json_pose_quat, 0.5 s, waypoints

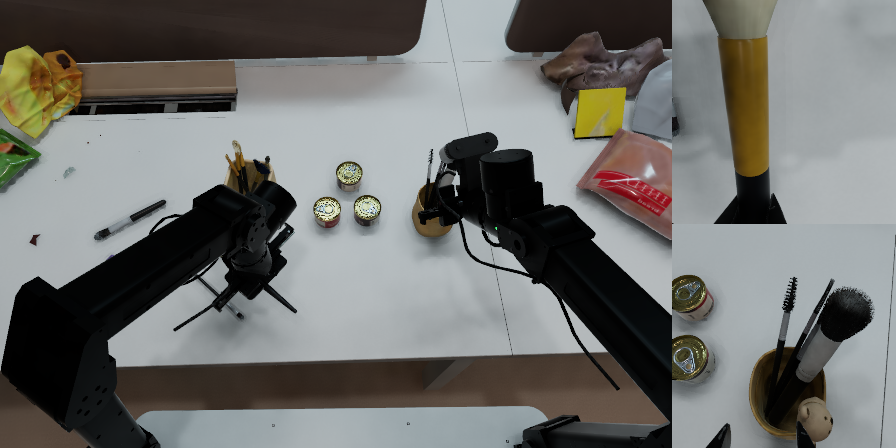R 391 -183 167, 67 23 -70, 27 -96 -6, 29. L 276 130 69, 0 -1 -100, 76 -65 1, 12. Camera -10 7 849, 45 0 -89, -1 -100 0
{"right": {"position": [0.391, -0.183, 0.167], "rotation": [0.080, -0.915, -0.117, -0.378], "gripper": 0.029}, "left": {"position": [0.276, 0.130, 0.069], "rotation": [0.004, 0.908, 0.418, -0.001], "gripper": 0.012}}

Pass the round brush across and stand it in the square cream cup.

{"right": {"position": [0.393, -0.073, 0.172], "rotation": [0.322, -0.904, -0.108, -0.261], "gripper": 0.047}, "left": {"position": [0.312, 0.106, 0.155], "rotation": [0.164, 0.974, 0.153, 0.037], "gripper": 0.000}}
